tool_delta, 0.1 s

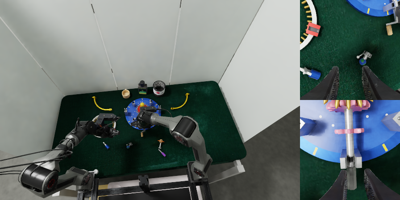R -48 981 418, -1 99 17, 100 0 7, 22. L -227 893 339, 30 93 24, 95 -26 -18, 29. Camera 1051, -1 85 53, 100 1 0

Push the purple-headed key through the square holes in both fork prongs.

R496527463504499495501 L485567527504476482501
